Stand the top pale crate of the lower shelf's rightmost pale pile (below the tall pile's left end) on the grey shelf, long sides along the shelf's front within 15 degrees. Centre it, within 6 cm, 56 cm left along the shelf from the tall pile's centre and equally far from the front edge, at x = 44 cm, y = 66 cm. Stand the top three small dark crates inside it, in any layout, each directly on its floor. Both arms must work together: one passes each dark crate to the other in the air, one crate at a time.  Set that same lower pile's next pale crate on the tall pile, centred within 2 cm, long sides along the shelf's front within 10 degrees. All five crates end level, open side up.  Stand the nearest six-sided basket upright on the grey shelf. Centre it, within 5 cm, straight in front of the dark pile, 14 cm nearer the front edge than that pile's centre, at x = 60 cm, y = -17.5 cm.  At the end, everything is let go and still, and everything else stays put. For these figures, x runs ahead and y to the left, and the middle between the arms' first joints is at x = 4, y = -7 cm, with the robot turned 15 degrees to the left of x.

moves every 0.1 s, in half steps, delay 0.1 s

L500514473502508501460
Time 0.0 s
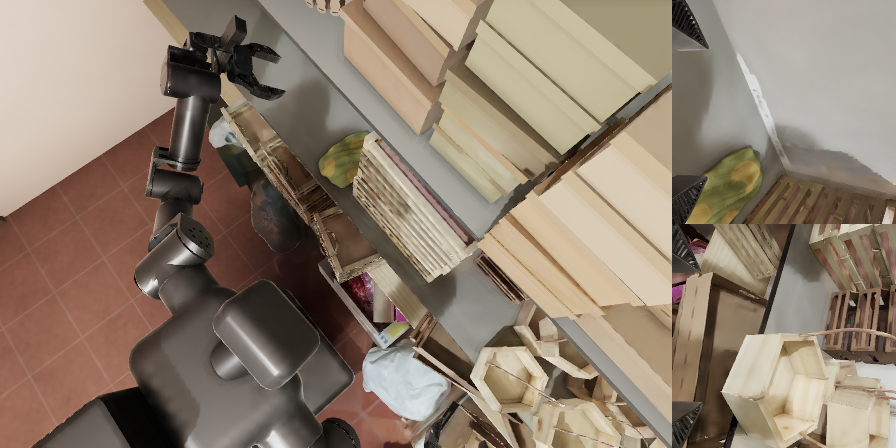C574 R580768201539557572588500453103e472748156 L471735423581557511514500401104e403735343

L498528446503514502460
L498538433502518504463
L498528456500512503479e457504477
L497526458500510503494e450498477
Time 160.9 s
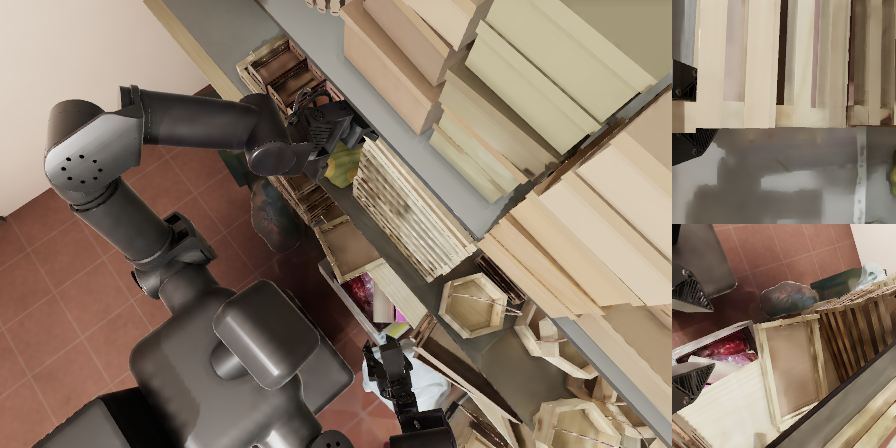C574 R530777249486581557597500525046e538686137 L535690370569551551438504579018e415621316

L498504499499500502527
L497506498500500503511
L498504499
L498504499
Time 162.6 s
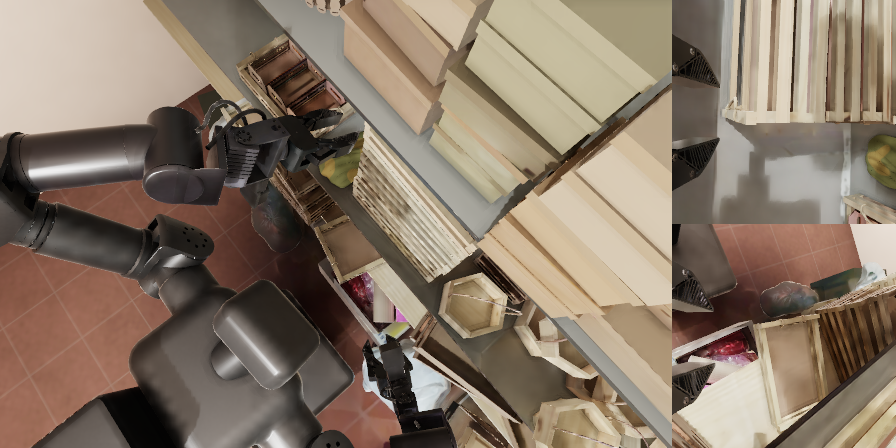C574 R530777249486581557597500525046e538686137 L509670349568552551438503579046e383626299

hold
hold
hold
hold
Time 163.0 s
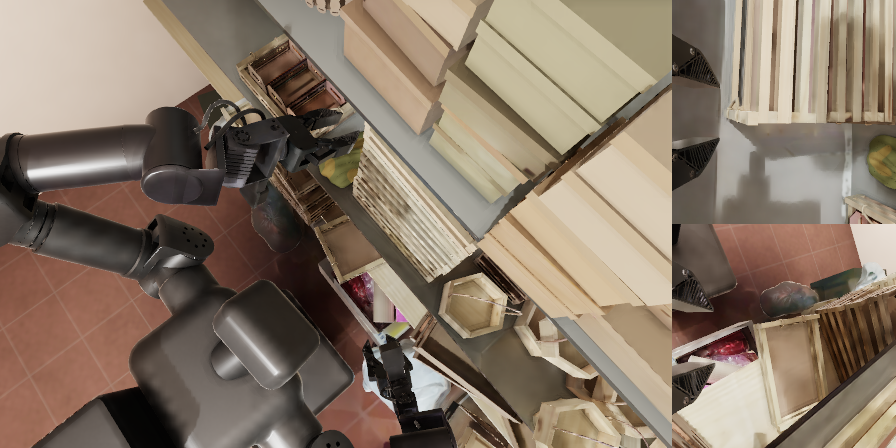C574 R530777249486581557597500525046e538686137 L509669348569552552438503579046e383626299

hold
hold
hold
hold
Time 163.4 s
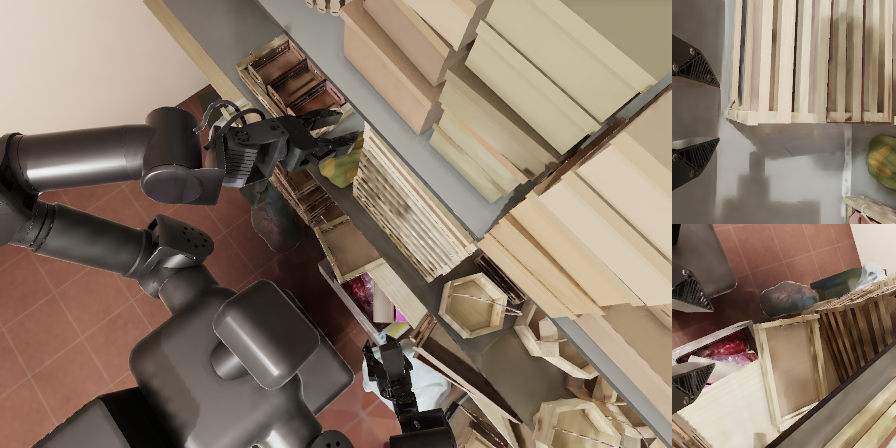C574 R530777249486581557597500525046e538686137 L509669348568552551438503579046e383626299

hold
hold
hold
hold
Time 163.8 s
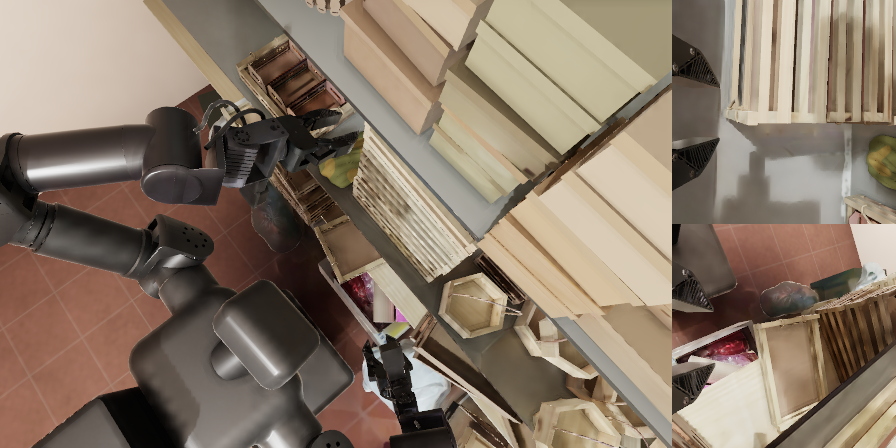C574 R530777249486581557597500525046e538686137 L509670348568552551438503579046e383626299

done
